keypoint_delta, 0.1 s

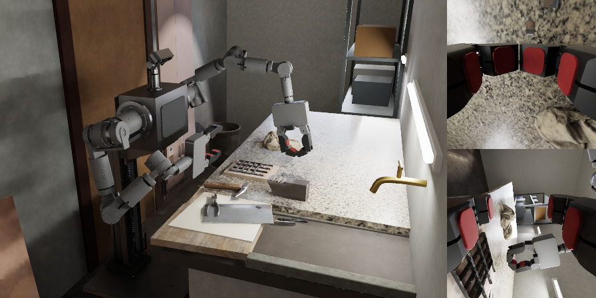R -31 660 1930, 41 0 91, 7 -100 -3, 106. L 372 773 1982, 18 98 -10, -84 21 51, 1. Camera 798, 0 34 94, 100 0 0

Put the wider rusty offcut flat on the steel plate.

R497503512502501500496500503 L500500500504499498497501502
